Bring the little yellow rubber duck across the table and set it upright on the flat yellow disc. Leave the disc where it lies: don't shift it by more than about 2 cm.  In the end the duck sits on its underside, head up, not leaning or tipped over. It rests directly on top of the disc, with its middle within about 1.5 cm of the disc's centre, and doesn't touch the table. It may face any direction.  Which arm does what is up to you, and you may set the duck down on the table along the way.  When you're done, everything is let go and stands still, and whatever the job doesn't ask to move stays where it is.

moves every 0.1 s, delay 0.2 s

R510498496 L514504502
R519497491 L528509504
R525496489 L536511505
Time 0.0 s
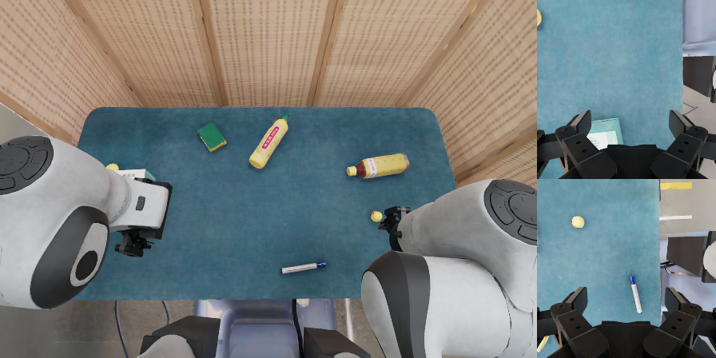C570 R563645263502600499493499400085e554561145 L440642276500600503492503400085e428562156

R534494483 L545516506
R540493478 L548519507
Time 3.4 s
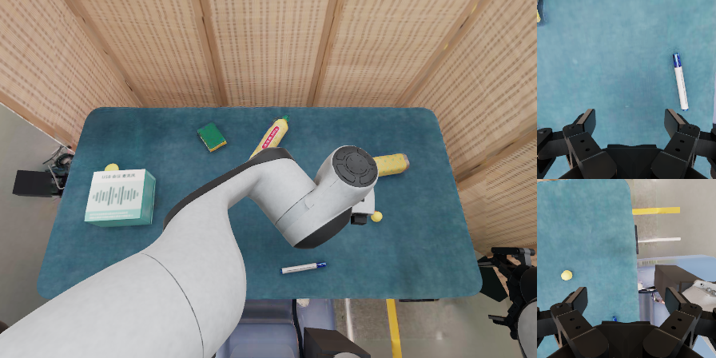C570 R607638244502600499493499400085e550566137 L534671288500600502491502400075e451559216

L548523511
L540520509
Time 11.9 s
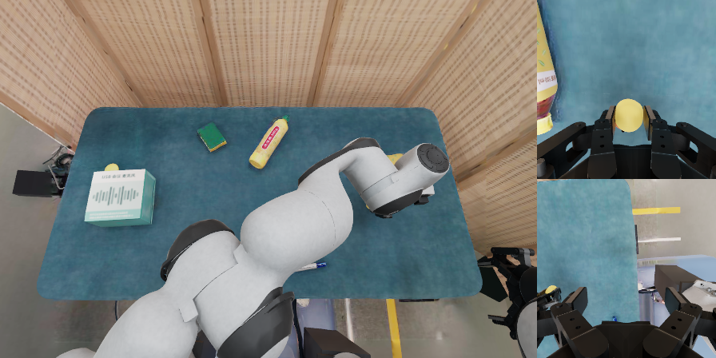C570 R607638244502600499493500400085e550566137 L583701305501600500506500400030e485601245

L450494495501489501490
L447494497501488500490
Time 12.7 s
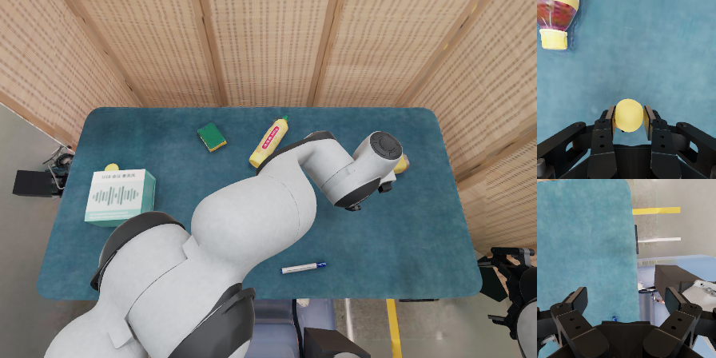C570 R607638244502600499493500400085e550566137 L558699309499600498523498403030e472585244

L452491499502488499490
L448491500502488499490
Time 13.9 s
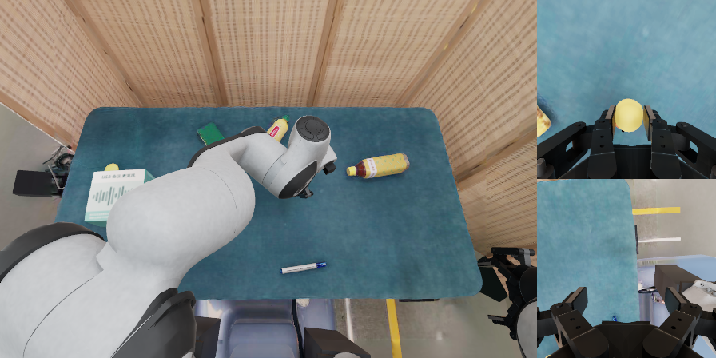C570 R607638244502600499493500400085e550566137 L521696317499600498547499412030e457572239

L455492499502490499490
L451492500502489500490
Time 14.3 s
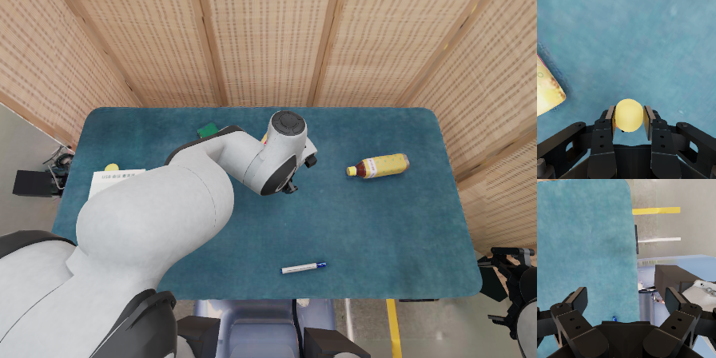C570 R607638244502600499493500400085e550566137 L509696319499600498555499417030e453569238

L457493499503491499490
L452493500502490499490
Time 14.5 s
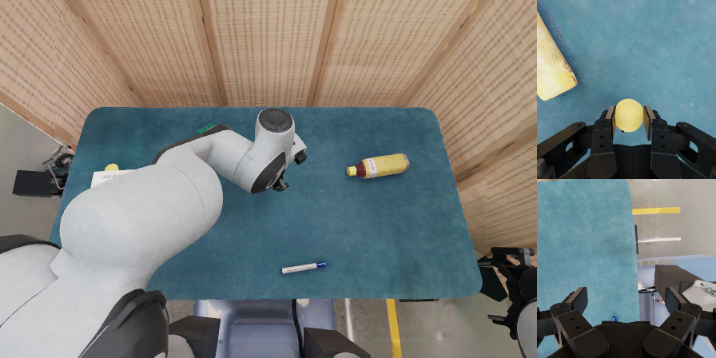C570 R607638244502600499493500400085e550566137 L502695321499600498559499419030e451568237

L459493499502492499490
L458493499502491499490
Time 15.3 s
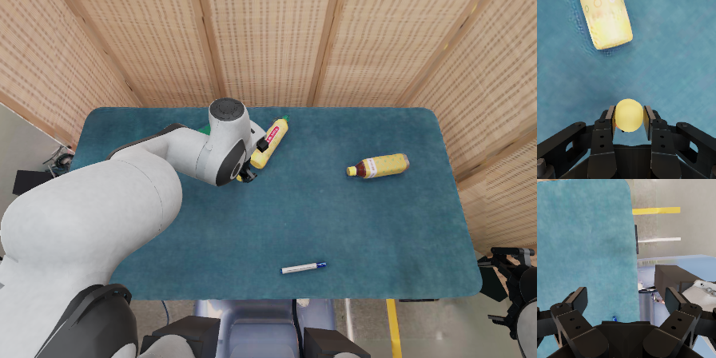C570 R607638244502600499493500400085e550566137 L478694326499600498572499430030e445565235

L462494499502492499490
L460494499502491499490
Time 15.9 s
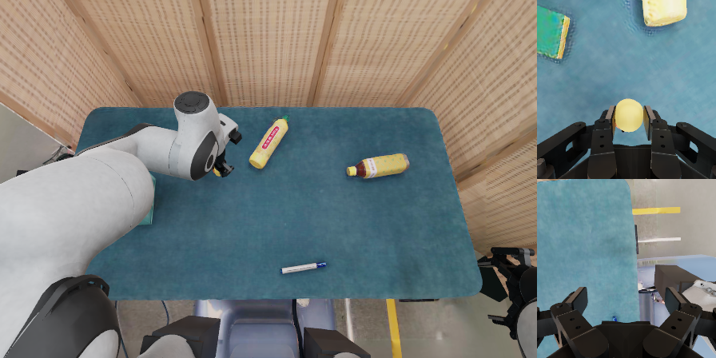C570 R607638244502600499493500400085e550566137 L460693329499600498580500440030e440564234

L460494500502491499490
L457493501502490499490
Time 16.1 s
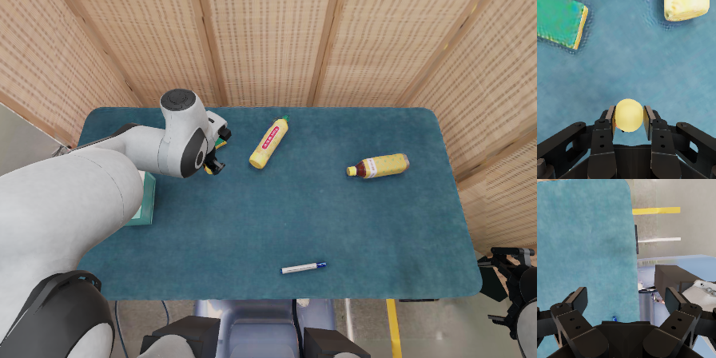C570 R607638244502600499493500400085e550566137 L454692331499600499583500444030e439564234

L464494500501492499490
L463493501501492499490
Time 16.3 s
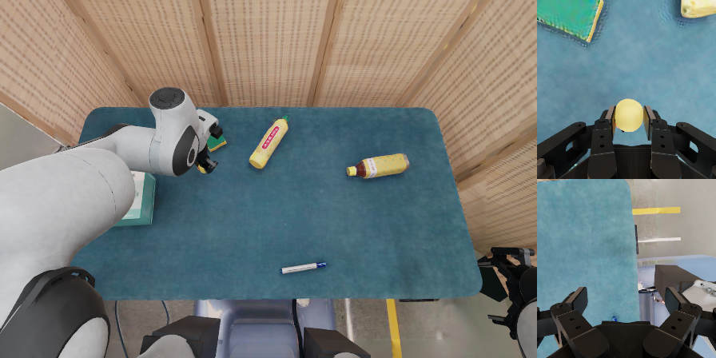C570 R607638244502600499493500400085e550566137 L448692332499600499585500447030e437564234

L462493503501491500490
L458492505501490500490
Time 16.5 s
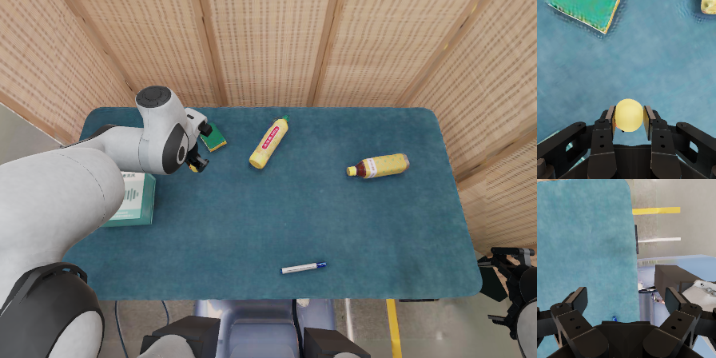C570 R607638244502600499493500400085e550566137 L442692332499600499587500451030e436564234

L465493504501491499490
L463494505500491499490
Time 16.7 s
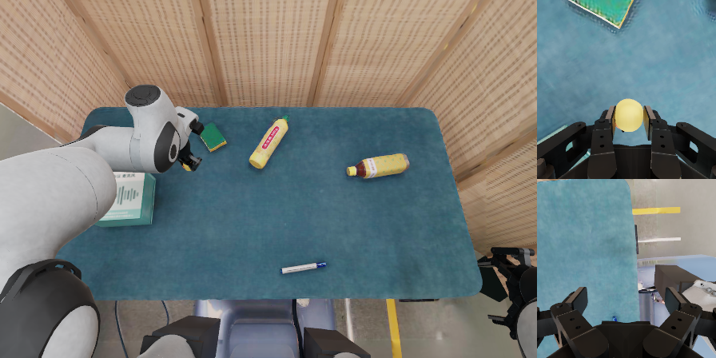C570 R607638244502600499493500400085e550566137 L436691333499600499589500454030e434564234

L461495505500491499490
L457496507500490499490
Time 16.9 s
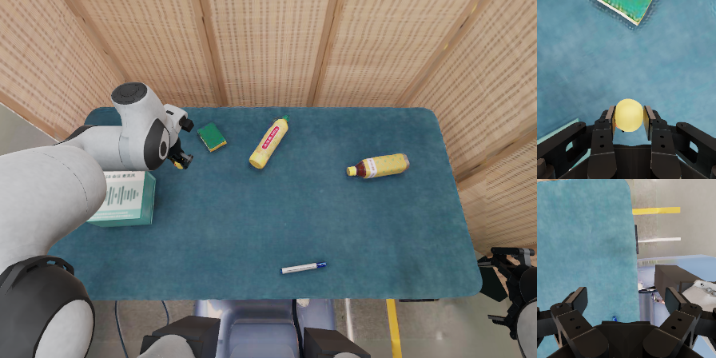C570 R607638244502600499493500400085e550566137 L430690334499600500591501458030e433564234

L465498506500492500490
L463500505499492500490
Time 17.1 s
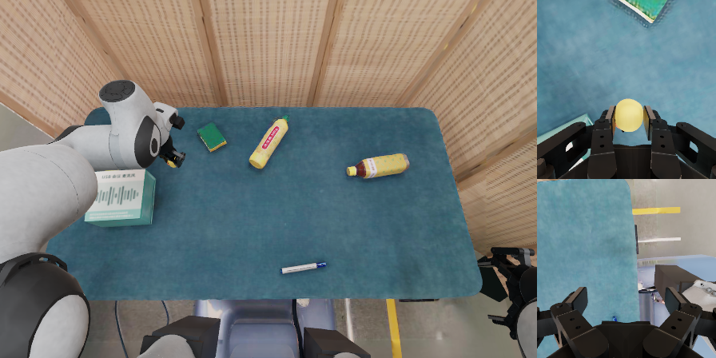C570 R607638244502600499493500400085e550566137 L424689335500600500593501462030e432564235

L462500505499491499490
L458500506499490499490
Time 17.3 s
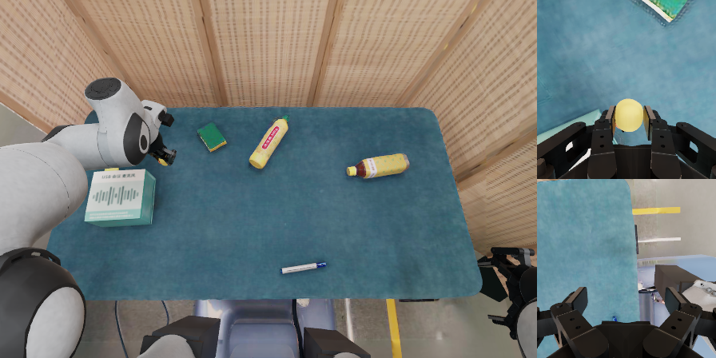C570 R607638244502600499493500400085e550566137 L418689336499600501594501466030e430565235

L464500505499491499490
L462500505499491499490
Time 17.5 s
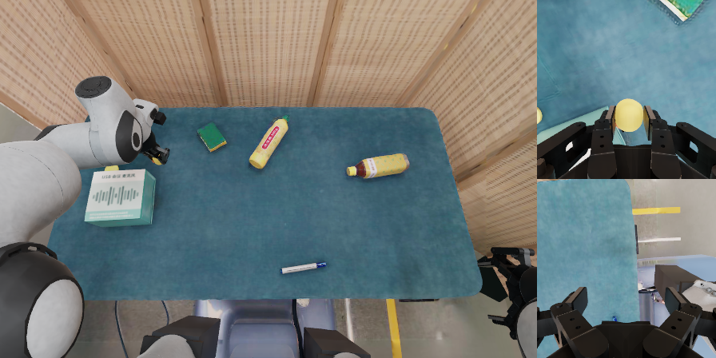C570 R607638244502600499493500400085e550566137 L412689337499600501595501470030e429565236

L461501504499491499490
L456501505500490500490
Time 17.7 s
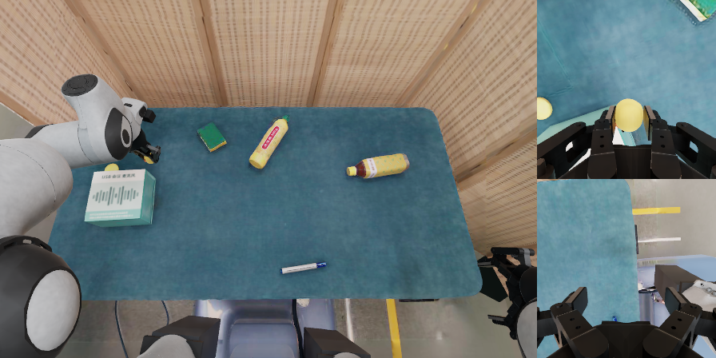C570 R607638244502600499493500400085e550566137 L406688338499600500597501474030e427566237

L464501503500492500490
L462501503499492499490
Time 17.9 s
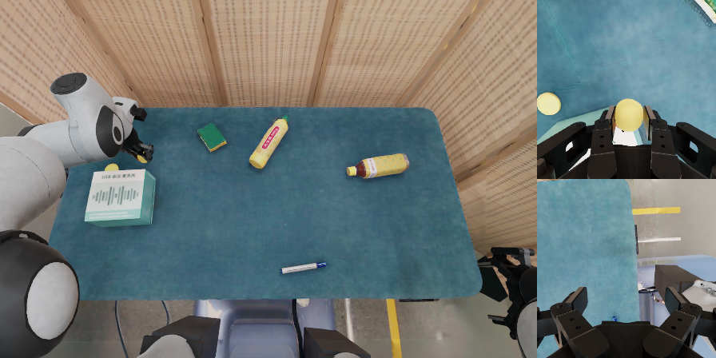C570 R607638244502600499493500400085e550566137 L400688338500600500598501479030e426567238

L461501502499491499490
L456501503499490499490
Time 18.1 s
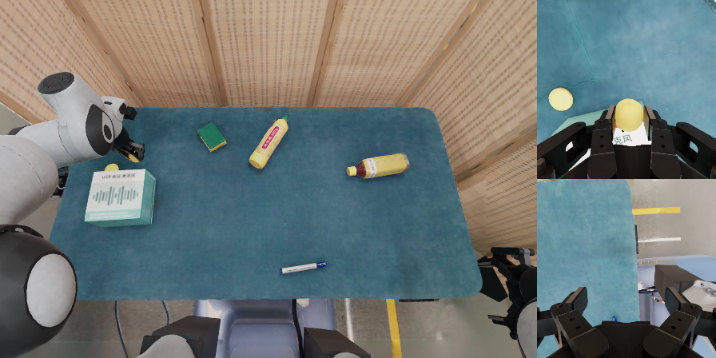C570 R607638244502600499493500400085e550566137 L394688339499600500598501483030e424568239

L463501502500491499490
L462504502500491499490
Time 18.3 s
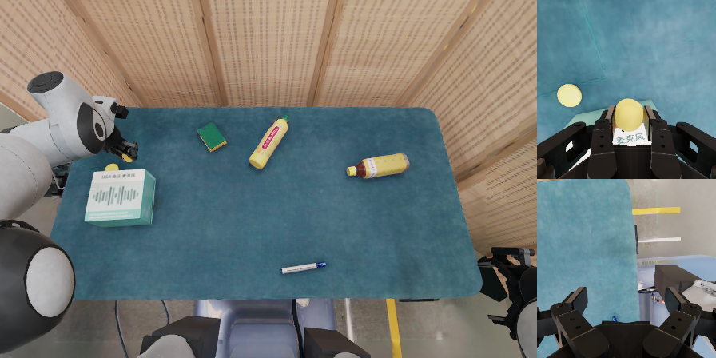C570 R607638244502600499493500400085e550566137 L388688339499600500599501487030e423569240

L461507501500491500490
L460509501499491500490
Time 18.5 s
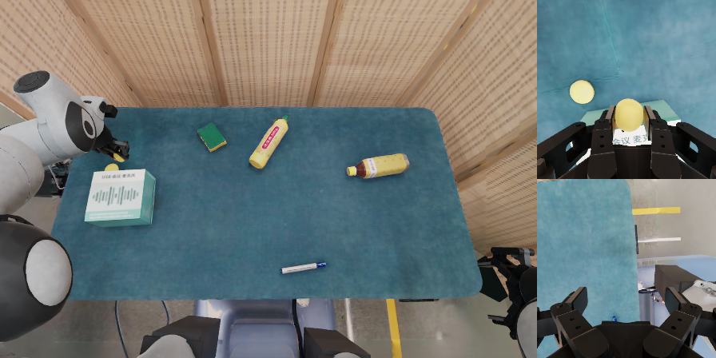C570 R607638244502600499493500400085e550566137 L382688339500600500600500491030e421570241

L464508501499492500490
L469510501499492499490
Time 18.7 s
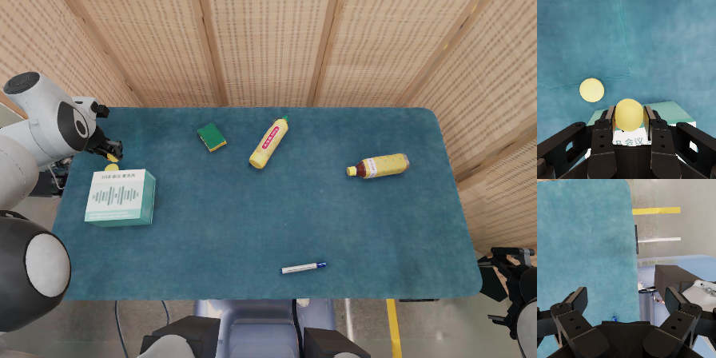C570 R607638244502600499493500400085e550566137 L376689339499600501600501495030e419571243

L476511501500493499490
L481511501500494499490
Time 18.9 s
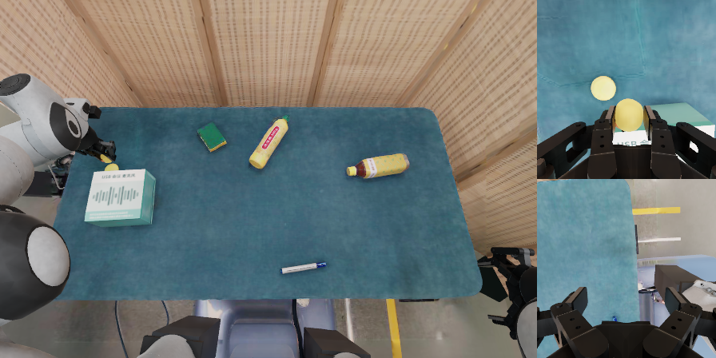C570 R607638244502600499493500400085e550566137 L370691339499600500600501499030e418573244

L485509500500495500490
L487507501500496500490
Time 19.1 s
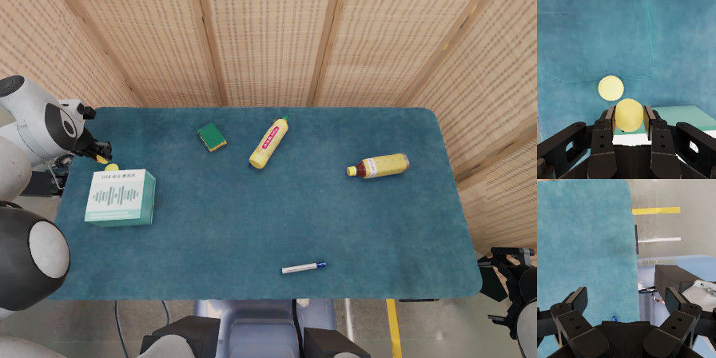C570 R607638244502600499493500400085e550566137 L367692339500600500600500502030e416574245

L488506501500496500490
L489505501500496500490
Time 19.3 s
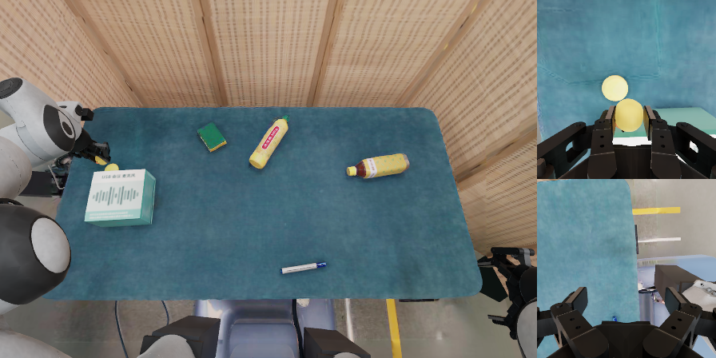C570 R607638244502600499493500400085e550566137 L365694338500600500600500504030e415575246

L488505500500496500490
L488505500500496500490
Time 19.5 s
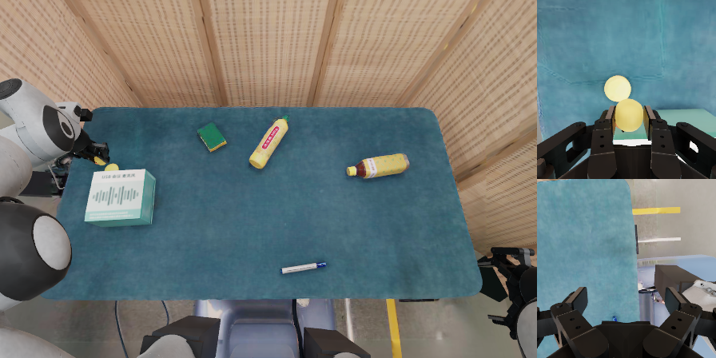C570 R607638244502600499493500400085e550566137 L364695339500600499600500505030e415576247

L490504500501497500490
L493502500
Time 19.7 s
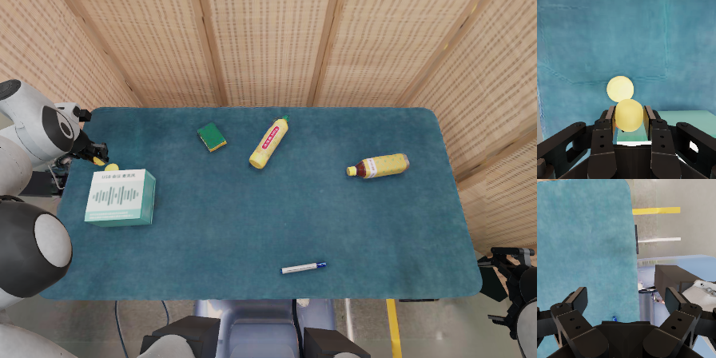C570 R607638244502600499493500400085e550566137 L362696339500600499600500506030e414577248

L495500500
L497499501
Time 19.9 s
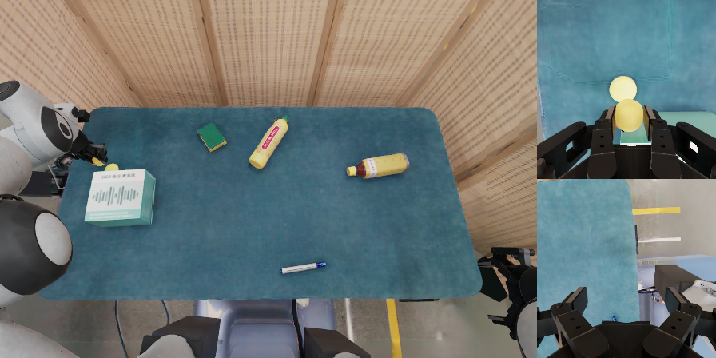C570 R607638244502600499493500400085e550566137 L361696338500600499600500506030e414577248

L497499501
L497499500
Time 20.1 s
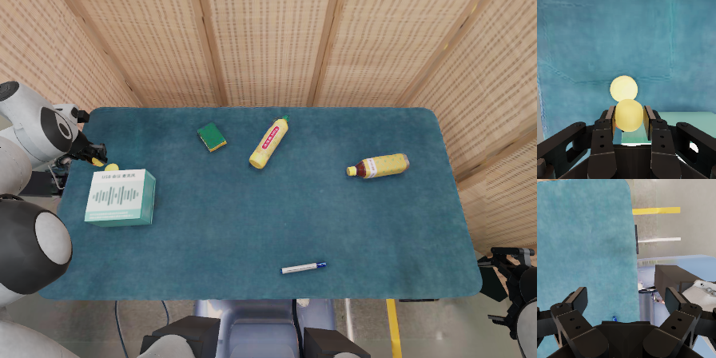C570 R607638244502600499493500400085e550566137 L361696338500600499600500507030e414578248

L497500500
L498500500
hold
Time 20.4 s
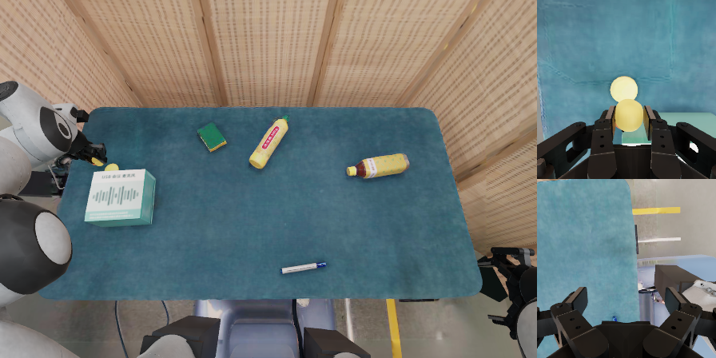C570 R607638244502600499493500400085e550566137 L361696338500600500600500507030e414578248

hold
hold
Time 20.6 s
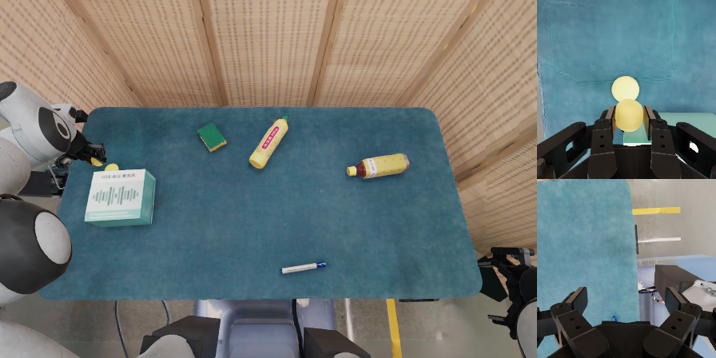C570 R607638244502600499493500400085e550566137 L360696338500600500600500508030e414578248

hold
hold
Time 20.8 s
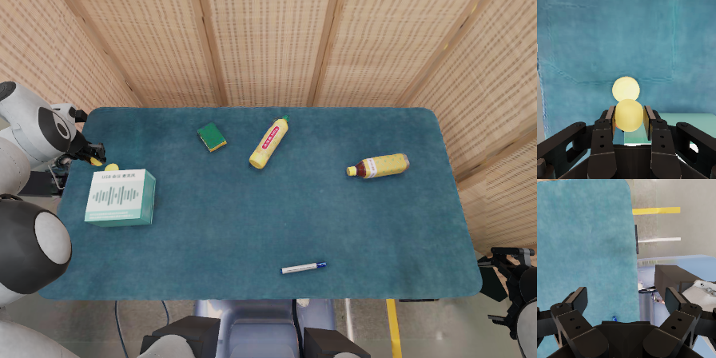C570 R607638244502600499493500400085e550566137 L360696339500600500600500508030e414578248

hold
hold
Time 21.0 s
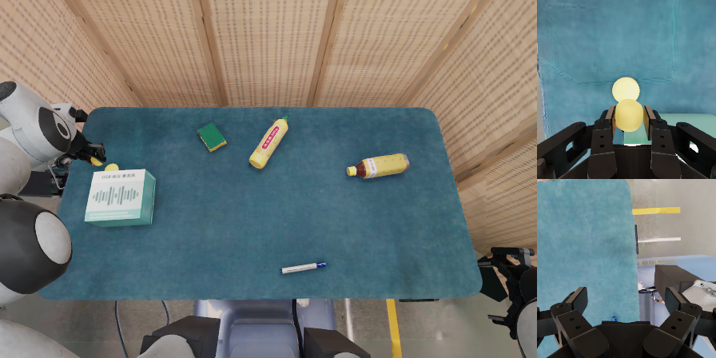C570 R607638244502600499493500400085e550566137 L360696339500600500600500508030e414578248

hold
hold
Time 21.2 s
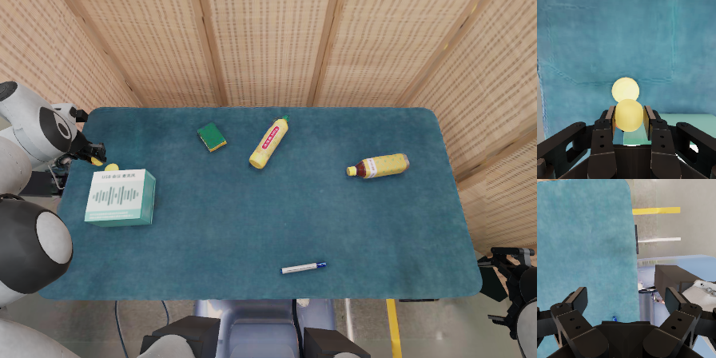C570 R607638244502600499493500400085e550566137 L360696339500600500600500508030e414578248

L498515500
L497526501
L497534501
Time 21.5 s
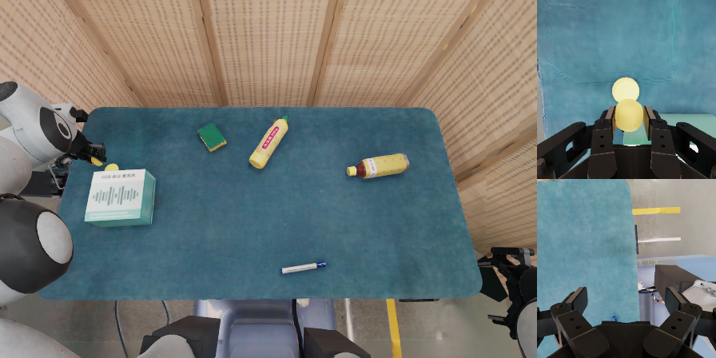C570 R607638244502600499493500400085e550566137 L360696339500600500600500508030e414578248

L497535501
L497529502
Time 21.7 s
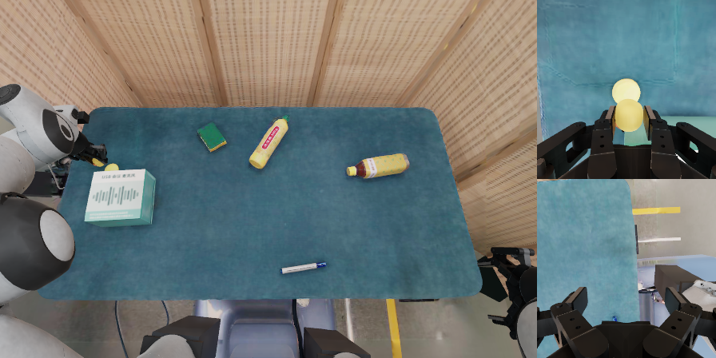C570 R607638244502600499493500400085e550566137 L360700339500600500600500508030e414579250

L497522504
L498516505
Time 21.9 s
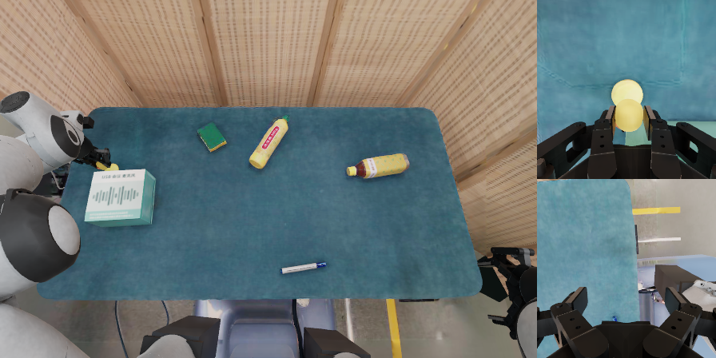C570 R607638244502600499493500400085e550566137 L360705338499600500600501508030e413582252

L498511507
L498509507
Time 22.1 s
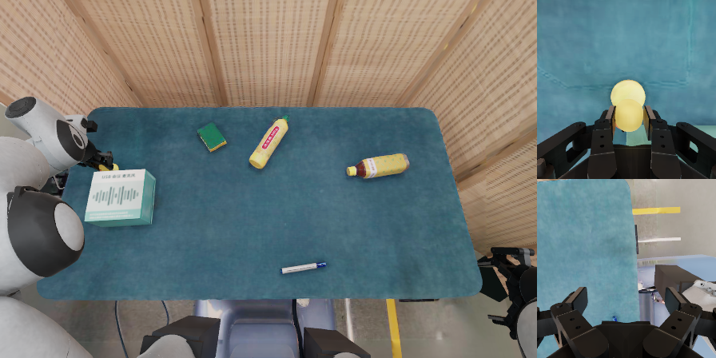C570 R607638244502600499493500400085e550566137 L359709338499600500600501508030e413583253

L499508507
L499509506
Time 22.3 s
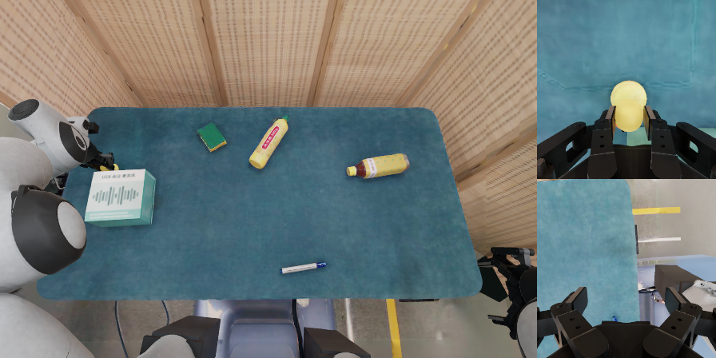C570 R607638244502600499493500400085e550566137 L359711338499600499600501508030e413584254

L499508506
L500507506
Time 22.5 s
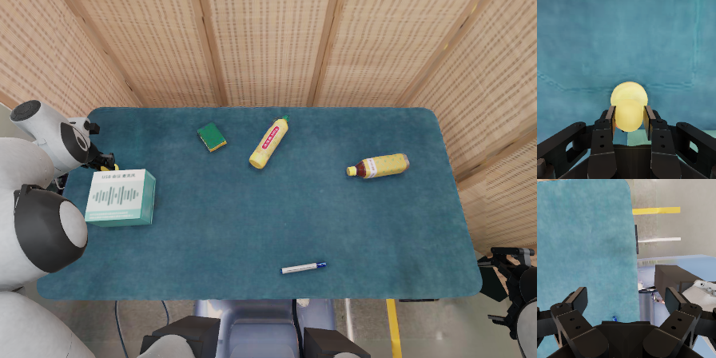C570 R607638244502600499493500400085e550566137 L359712338499600499600501508030e412585254

L500506507
L500504507
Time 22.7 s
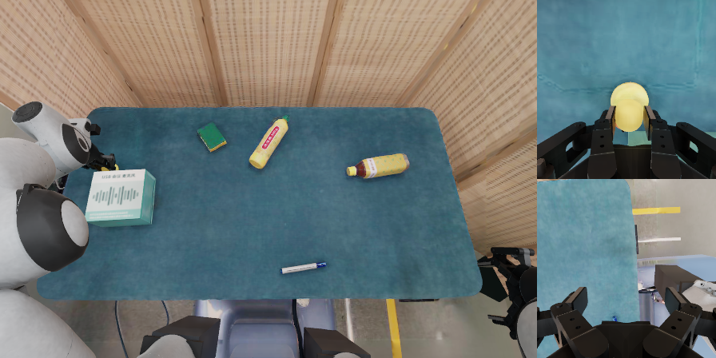C570 R607638244502600499493500400085e550566137 L359713338499600499600501508030e412586255

L500502507
L500501506
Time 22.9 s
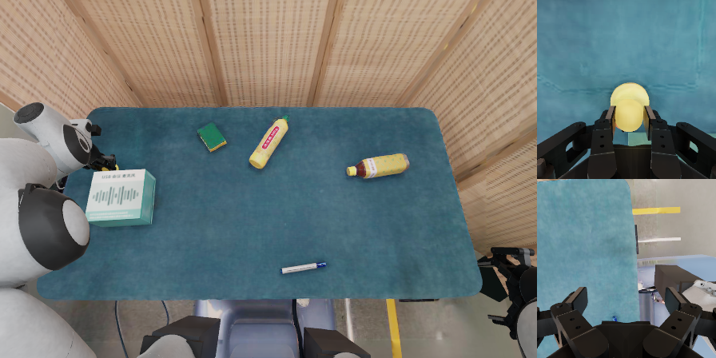C570 R607638244502600499493500400085e550566137 L359714338499600499600501508030e412586255

L500500506
L500500505
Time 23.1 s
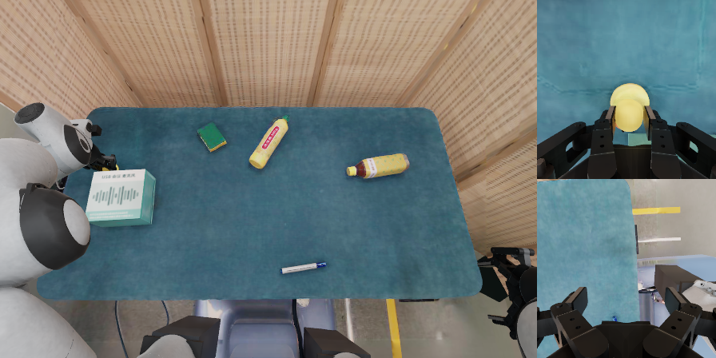C570 R607638244502600499493500400085e550566137 L359714338499600499600501508030e412586255

L499500503
hold
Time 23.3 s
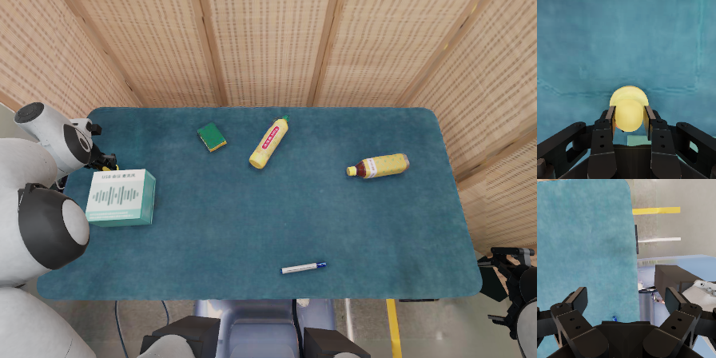C570 R607638244502600499493500400085e550566137 L359714339499600500600501508030e412587255

hold
hold
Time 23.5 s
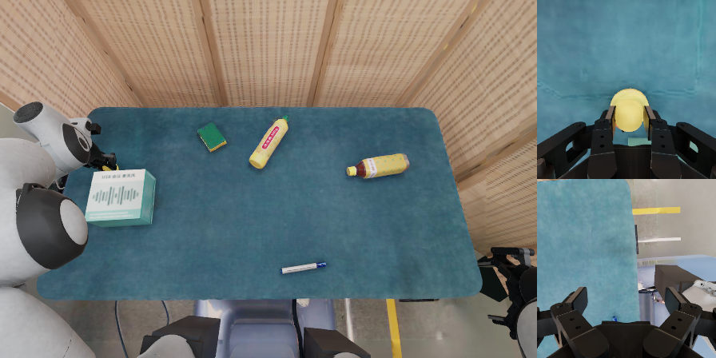C570 R607638244502600499493500400085e550566137 L359714340500600501600500508030e411587255

L502500499
L502500499
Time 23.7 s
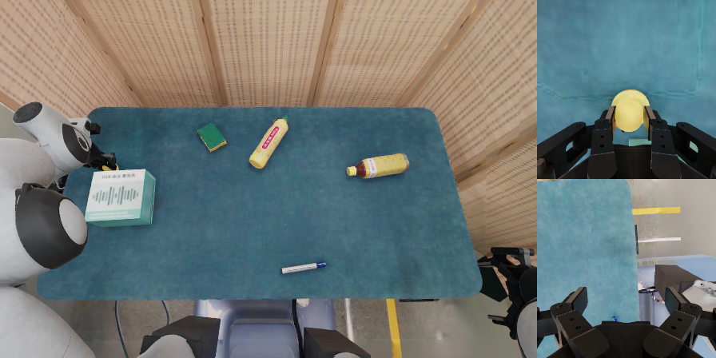C570 R607638244502600499493500400085e550566137 L359715340500600501600500508030e411587255

L501500498
L501500498
L501500498
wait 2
L500500499499500500528
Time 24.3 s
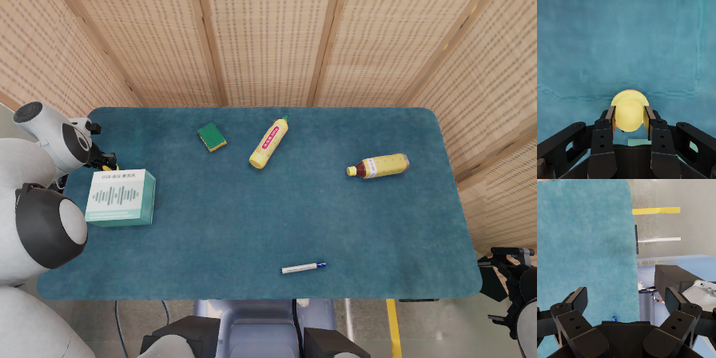C570 R607638244502600499493500400085e550566137 L359715340500600501600500508030e411587255

L500500499499500500528
L500500499499500500528
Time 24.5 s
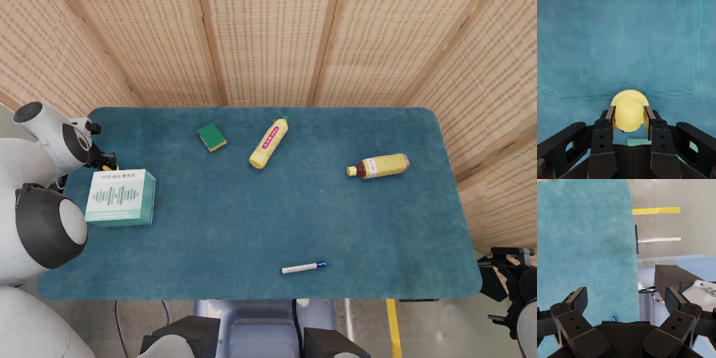C570 R607638244502600499493500400085e550566137 L359715340500600500600500508030e411587255

L499499500500500501521
L499499501500500501512
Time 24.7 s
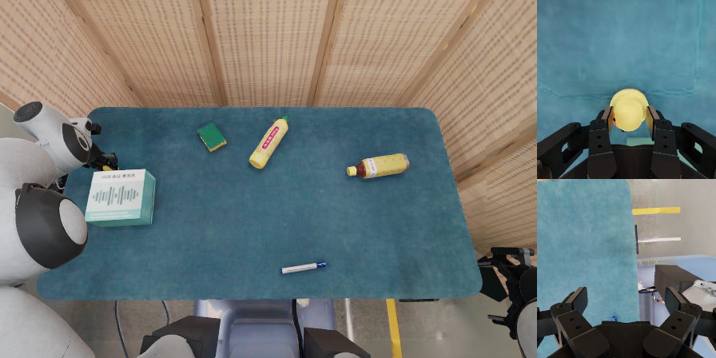C570 R607638244502600499493500400085e550566137 L359715339501600500600499508041e411587255

hold
hold
